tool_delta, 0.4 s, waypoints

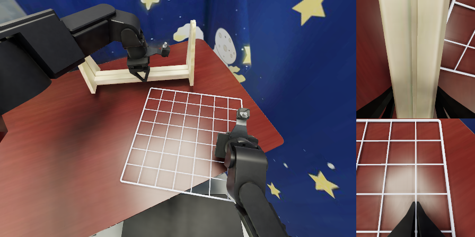R 162 462 201, 10 76 64, 99 0 -16, 2. L -125 424 444, 6 100 0, 9 0 -100, 52. Base. Camera 476, 0 86 51, 100 0 0

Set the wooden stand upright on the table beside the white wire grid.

R500502500500499500498 L541489502500500500460 B500500499
